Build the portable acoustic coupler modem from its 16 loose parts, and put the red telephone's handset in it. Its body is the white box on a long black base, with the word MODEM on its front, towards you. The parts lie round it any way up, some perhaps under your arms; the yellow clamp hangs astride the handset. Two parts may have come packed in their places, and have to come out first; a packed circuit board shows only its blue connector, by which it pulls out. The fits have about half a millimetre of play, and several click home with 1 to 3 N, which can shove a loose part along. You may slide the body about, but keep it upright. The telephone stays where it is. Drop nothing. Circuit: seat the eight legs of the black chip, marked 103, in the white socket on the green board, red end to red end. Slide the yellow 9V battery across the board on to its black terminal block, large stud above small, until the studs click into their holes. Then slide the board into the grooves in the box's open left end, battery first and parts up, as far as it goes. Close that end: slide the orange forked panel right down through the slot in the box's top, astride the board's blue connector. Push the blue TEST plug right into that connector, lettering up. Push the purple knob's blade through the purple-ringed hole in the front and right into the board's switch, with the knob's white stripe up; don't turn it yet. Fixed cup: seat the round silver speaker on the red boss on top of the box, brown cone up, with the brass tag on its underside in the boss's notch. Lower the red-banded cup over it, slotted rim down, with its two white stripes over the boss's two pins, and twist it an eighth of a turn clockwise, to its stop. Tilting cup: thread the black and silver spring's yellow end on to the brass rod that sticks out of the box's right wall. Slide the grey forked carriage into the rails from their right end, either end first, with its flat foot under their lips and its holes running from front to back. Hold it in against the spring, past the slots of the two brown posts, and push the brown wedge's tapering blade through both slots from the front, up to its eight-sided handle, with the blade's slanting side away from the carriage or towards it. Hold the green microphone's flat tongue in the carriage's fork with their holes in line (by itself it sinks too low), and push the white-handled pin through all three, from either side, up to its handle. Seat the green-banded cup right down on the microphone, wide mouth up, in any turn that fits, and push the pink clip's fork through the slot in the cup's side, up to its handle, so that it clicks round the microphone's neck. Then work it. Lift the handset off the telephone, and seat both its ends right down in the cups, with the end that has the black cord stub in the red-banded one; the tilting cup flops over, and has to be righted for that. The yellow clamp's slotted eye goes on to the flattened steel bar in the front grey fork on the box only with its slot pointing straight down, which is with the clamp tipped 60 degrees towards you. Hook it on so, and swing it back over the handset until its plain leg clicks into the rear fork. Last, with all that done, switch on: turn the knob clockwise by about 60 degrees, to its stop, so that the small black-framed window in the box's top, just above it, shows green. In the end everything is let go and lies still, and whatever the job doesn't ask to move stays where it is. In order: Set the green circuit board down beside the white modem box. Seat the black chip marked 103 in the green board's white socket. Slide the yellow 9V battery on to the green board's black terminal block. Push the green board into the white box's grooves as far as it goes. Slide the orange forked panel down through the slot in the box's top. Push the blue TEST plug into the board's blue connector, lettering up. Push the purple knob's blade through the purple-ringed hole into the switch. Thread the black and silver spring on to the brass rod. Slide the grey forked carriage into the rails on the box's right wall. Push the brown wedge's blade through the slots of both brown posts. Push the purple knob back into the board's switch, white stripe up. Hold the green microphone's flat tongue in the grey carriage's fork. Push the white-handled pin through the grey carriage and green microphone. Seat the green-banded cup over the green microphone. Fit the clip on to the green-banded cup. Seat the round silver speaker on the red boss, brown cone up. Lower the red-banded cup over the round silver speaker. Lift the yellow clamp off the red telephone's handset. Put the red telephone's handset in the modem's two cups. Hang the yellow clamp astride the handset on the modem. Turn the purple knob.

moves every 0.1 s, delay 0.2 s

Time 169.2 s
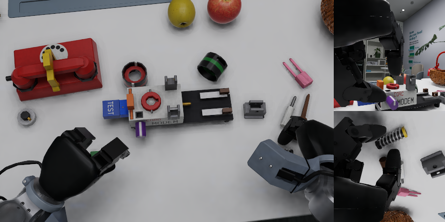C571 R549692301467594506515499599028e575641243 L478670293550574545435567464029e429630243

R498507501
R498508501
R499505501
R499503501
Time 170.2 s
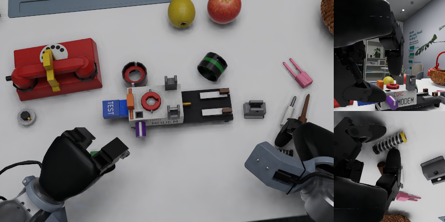C571 R548695301467594506515499599028e574642244 L478670293550574545435567464029e429630243

R500500501500500500480
R500500500500501500488
R500500500500501500488
R500500500500500500488
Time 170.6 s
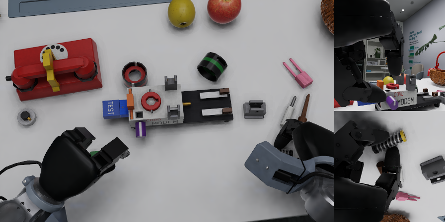C571 R548695301467594506514498599015e574642244 L478670293550574545435567464029e429630243

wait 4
R500498500
R500497500
R500496500
R500496500
R500495499
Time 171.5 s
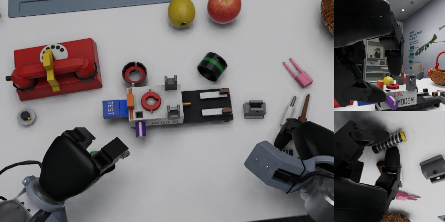C571 R548694301467594506514498599015e574642244 L478670293550574545435567464029e429630243

R499495499
R499494500
R498494501
R496490503
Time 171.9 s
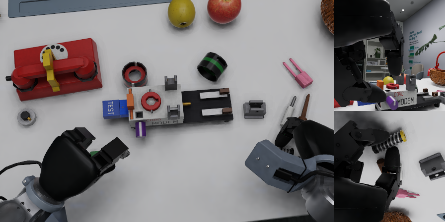C571 R548693301467594506514498599015e574641244 L478670293550574545435567464029e429630243

R492487506500499501490
R486483512500497501490
R481482516499495500490
R474484519499494500490
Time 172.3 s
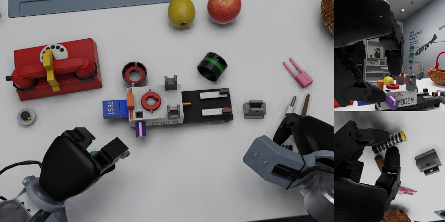C571 R544687304467594506512498599015e574641248 L478670293550574545435567464029e429630243

R471487520498494499490
R470489521499494499490
R471493522499494499490
R471497522498494498490
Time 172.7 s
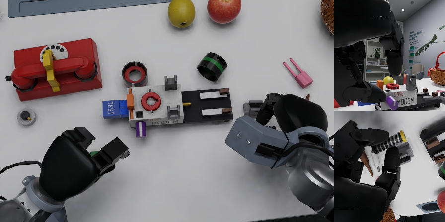C571 R535682311465594503505498600014e571642256 L478670293550574545435567464029e429630243

R475499521498495498490
R478502519499496498490
R480504518499496498490
R486502513500497499490
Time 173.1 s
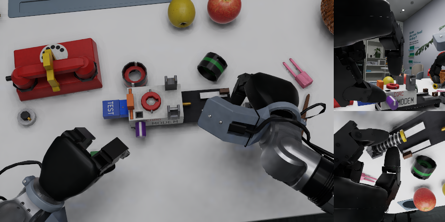C571 R524681318466594499498500600014e565642266 L478670293550574545435567464029e429630243

R490502510
R492502508501498499490
R490501510502497499490
R492500510502497499490
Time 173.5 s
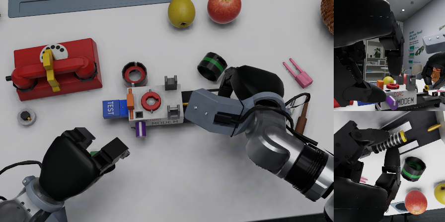C571 R520683320466594497495502600014e560642270 L478670293550574545435567464029e429630243

R492501509502497500490
R492501508
R492502507
R492502507
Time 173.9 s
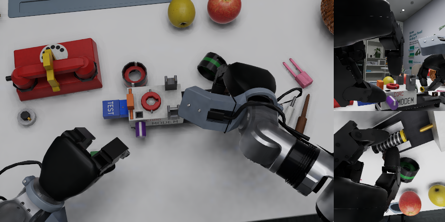C571 R518684322466594496493502600014e558643271 L478670293550574545435567464029e429630243

R493503506
R494503505
R494504504
R493504504
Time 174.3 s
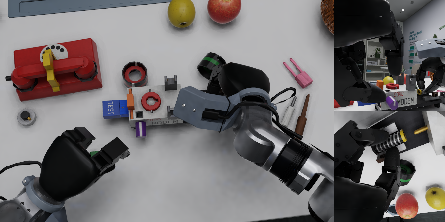C571 R516686323466594496493502600014e556644272 L478670293550574545435567464029e429630243

R494503504
R496501503
R497498503
R497498503
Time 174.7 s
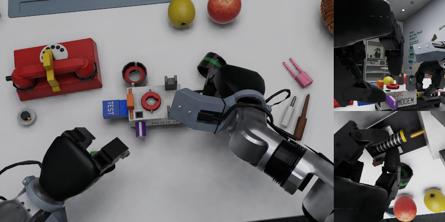C571 R515688323466594496493501600014e554644272 L478670293550574545435567464029e429630243

R497498503
R497498503
R497498502
R498498501
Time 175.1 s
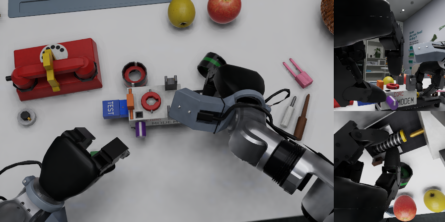C571 R514688323466594497493501600014e554644272 L478670293550574545435567464029e429630243

R499498501
R500498501
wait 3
R499499500
R499499501
